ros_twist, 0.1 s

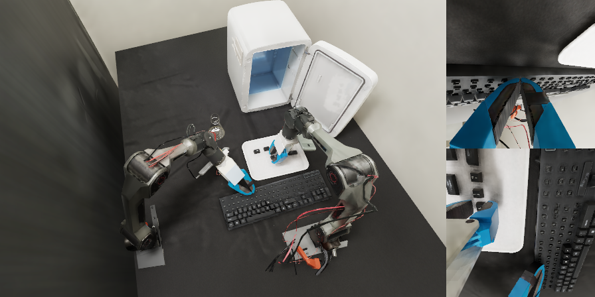R 328 -191 24, -1 0 -100, -97 -22 1, 28. L 173 -76 31, -40 -56 -73, 64 -74 22, 0. Camera -135 26 955, 48 0 -88, -2 -100 -2

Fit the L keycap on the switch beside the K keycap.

right_twist: {linear: {x: 0.000, y: 0.000, z: 0.000}, angular: {x: 0.00, y: 0.00, z: 0.00}}
right_gripper: {position: 0.007}
left_twist: {linear: {x: 0.000, y: 0.000, z: 0.000}, angular: {x: 0.00, y: 0.00, z: 0.00}}
left_gripper: {position: 0.000}
